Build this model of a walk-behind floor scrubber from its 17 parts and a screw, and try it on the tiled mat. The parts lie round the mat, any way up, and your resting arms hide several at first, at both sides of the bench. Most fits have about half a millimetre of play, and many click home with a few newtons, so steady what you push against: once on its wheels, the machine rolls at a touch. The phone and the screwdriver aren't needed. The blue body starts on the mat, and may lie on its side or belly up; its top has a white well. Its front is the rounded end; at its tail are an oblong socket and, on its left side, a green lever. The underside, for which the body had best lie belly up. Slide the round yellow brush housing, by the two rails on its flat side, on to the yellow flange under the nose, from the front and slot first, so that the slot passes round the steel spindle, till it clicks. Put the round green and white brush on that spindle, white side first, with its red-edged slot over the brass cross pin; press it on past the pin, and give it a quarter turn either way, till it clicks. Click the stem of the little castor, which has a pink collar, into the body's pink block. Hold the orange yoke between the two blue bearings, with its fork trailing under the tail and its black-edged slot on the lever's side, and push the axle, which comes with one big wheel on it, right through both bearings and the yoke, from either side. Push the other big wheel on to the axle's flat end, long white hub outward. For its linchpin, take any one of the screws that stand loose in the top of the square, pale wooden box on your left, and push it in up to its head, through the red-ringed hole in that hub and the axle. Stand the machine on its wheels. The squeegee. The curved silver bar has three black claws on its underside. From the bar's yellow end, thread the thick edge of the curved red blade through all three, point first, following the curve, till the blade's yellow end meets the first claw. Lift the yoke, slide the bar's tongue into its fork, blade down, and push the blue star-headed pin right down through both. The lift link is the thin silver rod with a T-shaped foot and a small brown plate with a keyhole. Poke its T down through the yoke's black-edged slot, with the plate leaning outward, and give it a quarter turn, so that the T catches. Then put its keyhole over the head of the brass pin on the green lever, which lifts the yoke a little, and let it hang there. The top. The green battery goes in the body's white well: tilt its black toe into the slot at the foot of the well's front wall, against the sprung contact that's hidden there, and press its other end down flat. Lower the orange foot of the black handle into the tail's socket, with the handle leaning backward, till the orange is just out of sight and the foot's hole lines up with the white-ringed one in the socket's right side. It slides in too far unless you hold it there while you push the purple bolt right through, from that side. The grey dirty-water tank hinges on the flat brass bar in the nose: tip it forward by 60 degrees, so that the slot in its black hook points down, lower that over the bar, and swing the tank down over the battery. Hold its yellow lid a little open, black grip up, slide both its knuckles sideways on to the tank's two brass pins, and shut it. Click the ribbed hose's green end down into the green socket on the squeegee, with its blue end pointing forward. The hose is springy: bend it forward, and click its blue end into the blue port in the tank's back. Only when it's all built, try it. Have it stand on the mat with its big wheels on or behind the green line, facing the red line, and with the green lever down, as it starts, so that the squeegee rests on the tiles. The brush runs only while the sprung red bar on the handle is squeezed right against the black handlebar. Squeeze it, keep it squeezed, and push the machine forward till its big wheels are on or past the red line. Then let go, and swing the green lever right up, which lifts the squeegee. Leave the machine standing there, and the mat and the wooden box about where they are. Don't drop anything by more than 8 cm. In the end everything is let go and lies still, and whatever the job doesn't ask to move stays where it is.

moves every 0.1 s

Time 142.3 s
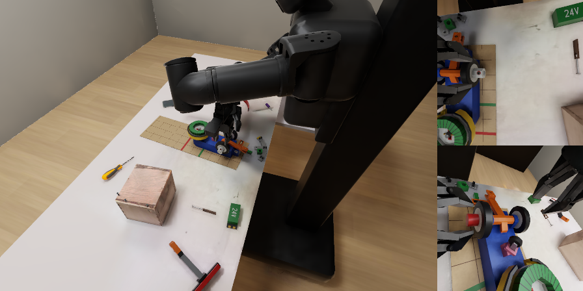C547 R515697455504562421422551536042e584623522 L500681421496600501409496542039e475581370

R495483519
R495481520
R495481520 Le499493504
R495481520 Le499492504
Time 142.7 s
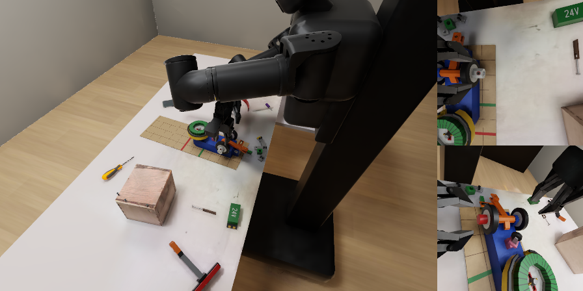C547 R515691463504562421422551536042e585618526 L499681421496600501409496542039e475580370

R499487521
R503493523
R503497514
R502499512
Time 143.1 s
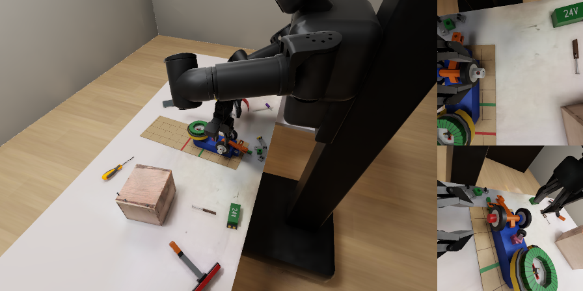C547 R516689470504562422421550536042e587615530 L499681421496600501410496542039e475579371

R503497513
R503498515
R501498508
R500498506
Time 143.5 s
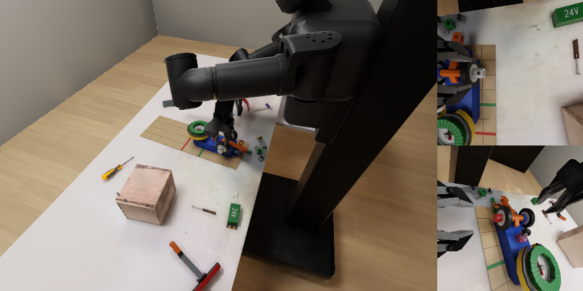C547 R518689474504562422421550536042e589613531 L500681421496600501410496542039e475579371

R500497507
R500497508
R500497507
R501498507
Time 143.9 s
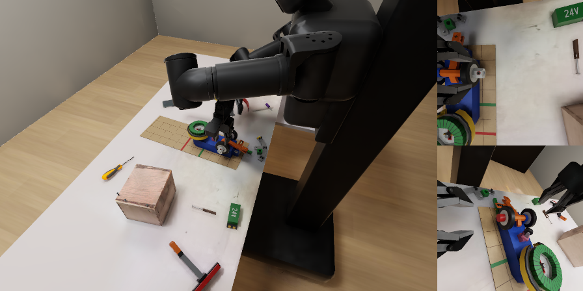C547 R519689477504562422421550536042e589612532 L500681421496600501410496542039e475579371

R501498508
R500497506 Le499495503
R498497502 Le499495503
R497497500e502503498
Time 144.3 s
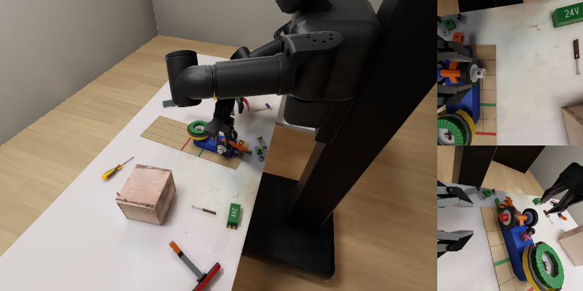C547 R519689479504562422422550536042e590611532 L500681421496600501409496542039e475578372

R497497500
R497498498
R498498499
R498498499
R497497499
R497497499
R497497499
R497497499
R497497499
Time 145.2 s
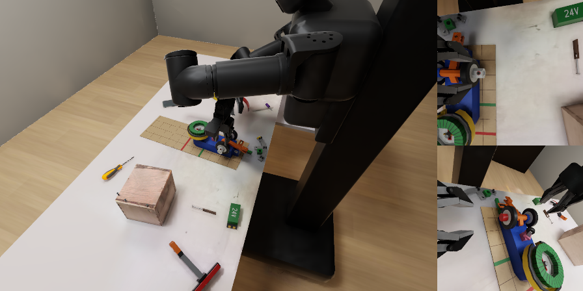C547 R519689479504562422422550536042e590611532 L500681421496600501409496542039e475578371

R498498499
R498498499
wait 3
L500485500500500500540
L501470500500500500540
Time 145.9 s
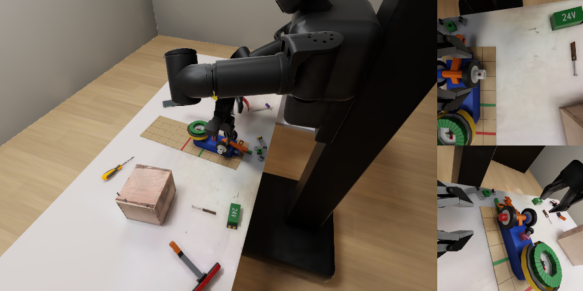C547 R519688479503562421421550536042e590612532 L500677420496600500409497542061e475576371

L498463502501500500540
L498476502501500500536
L502476502499498496524
L507469500497496491512e500473498
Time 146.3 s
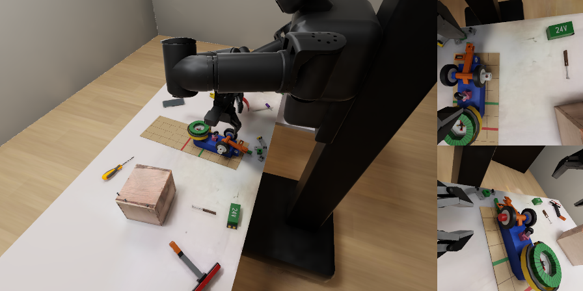C547 R519688479503562421421550536042e590612532 L502666420502600499409502540105e474569370

L502475503499497494500e500475499
L503490504499495491500
L511498501496492485500
L510499503496491484500
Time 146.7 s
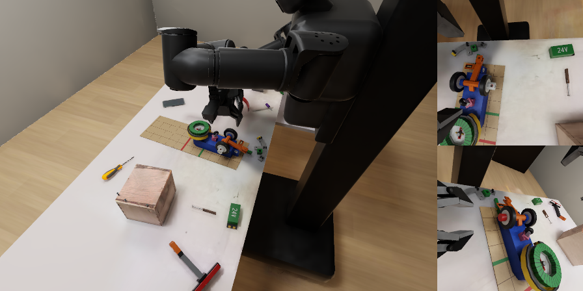C547 R519688479503562421421550536042e590612532 L505661421520598495407520532106e474564369

L512500503496492483500
L511501503496492483500
L512501503496492483500e500505502
L512500503496491484500e500506503
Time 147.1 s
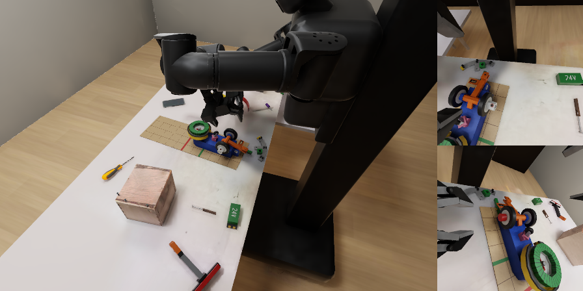C547 R519688479503562421421550536042e590612532 L510661422544589493413545519106e474567369

L511501501495492484500
L513501502495492483500
L512501502496492483500
L512501502496491483500
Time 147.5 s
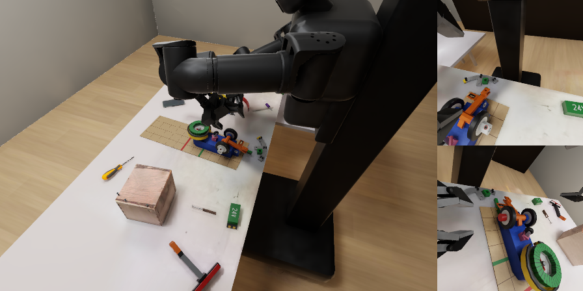C547 R519688479503562421421550536042e590612532 L516660423566575494425566506106e474572370

L511502503495491484500
L509501505495491483500
L507501507496490483500
L504502508496489485500
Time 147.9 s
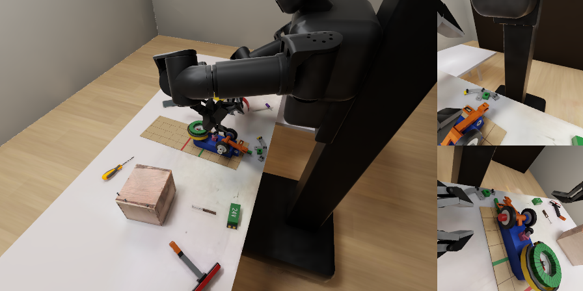C547 R519688479503562421421550536042e590612532 L519660426583556501444582492106e475578372

L503501509496489485500
L503501509496489484500
L504501509495489484500
L504501509495489485500
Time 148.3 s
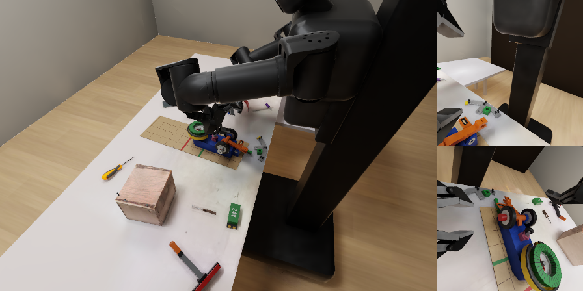C547 R519688479503562421421550536042e590612532 L520659430592537513466592479106e477585374

L503501509495489485500
L503501508495489484500
L503501509496489484500
L503502509496488484500
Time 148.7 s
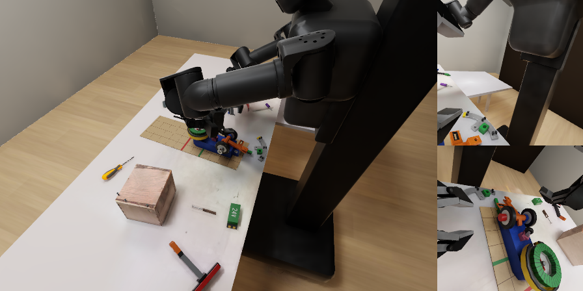C547 R519688479503562421421550536042e590612532 L520658434595516527492595471106e479593376

L503501509495489484500
L502501509495489484500
L500501510495488485500
L497501509494487486500
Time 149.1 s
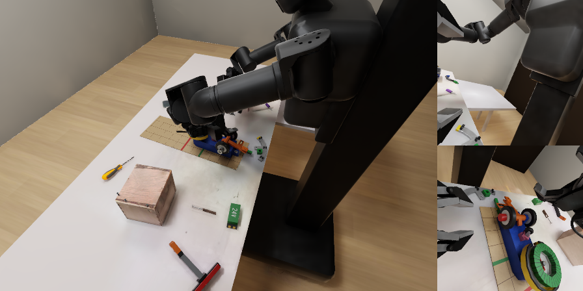C547 R519688479503562421421550536042e590612532 L520658439590498543519592465106e483600378

L494500510494487486500
L492499510494487486500
L492500511494487487500
L491500510495487487500
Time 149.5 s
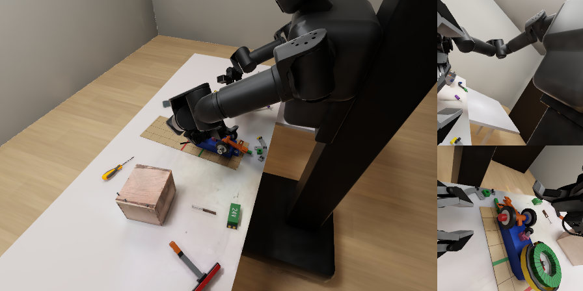C547 R519688479503562421421550536042e590612532 L516657444579485560543583464106e486606378

L491499510495487486500
L491499511494487486500
L491500511494487487500
L491500510494487487500
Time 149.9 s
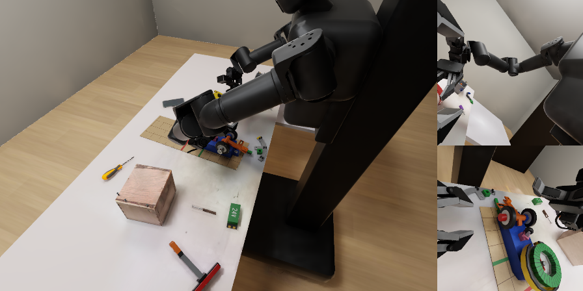C547 R519688479503562421421550536042e590612532 L512656449562476575565569469106e490611377

L491501508494487486500
L491502507494487486500
L492503506493487487500
L492504504492488488500
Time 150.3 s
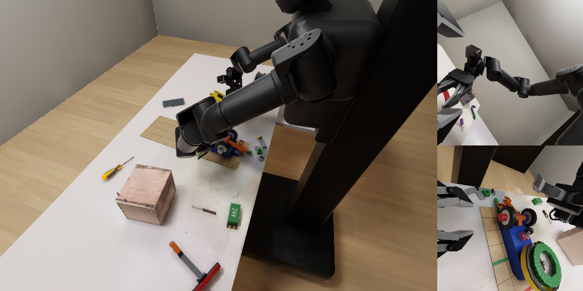C547 R519688479503562421421550536042e590612532 L507655454539473588583552479106e490613373

L492504503492489488500
L491504503491488489500
L491504501491488489500
L490503500491489488500
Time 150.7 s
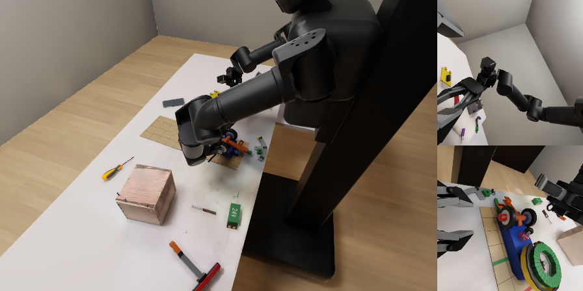C547 R519688479503562421421550536042e590612532 L501656456517480596593535491106e486608368

L490503502491488488500
L490503502491488489500
L490502502491488489500e493487486
L489502502491488489500e493488486
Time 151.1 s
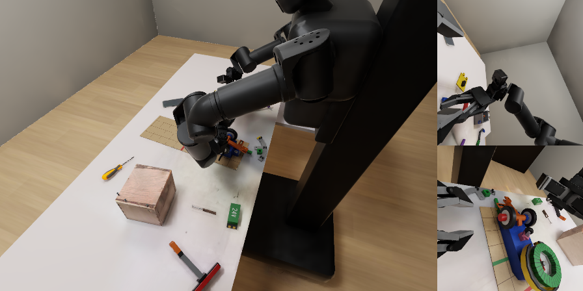C547 R519688479503562421421550536042e590612532 L496658457496492600598519505106e483603365

L488500503492487488500
L489500504492487488500
L489501503491487489500
L491501501491488489500
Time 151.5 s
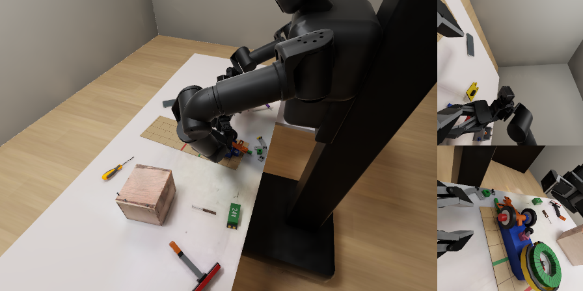C547 R519688479503562421421550536042e590612532 L491659459476508597597504524106e480597363

L493499500491489489500
L494500497489489489500
L495499496489489489500e493480493
L497498495489490489500e494481492
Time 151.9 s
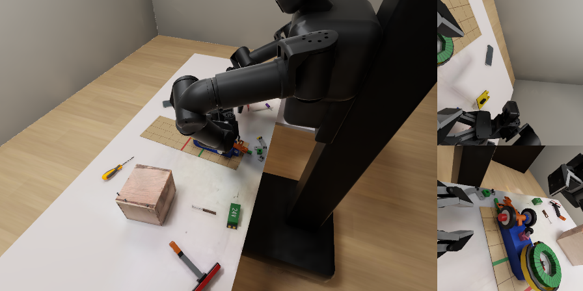C547 R519688479503562421421550536042e590612532 L488661457463528589592494540106e477589363

L497497496489490488500
L496496497489490489500
L496496497489490489500
L497497498489490489500
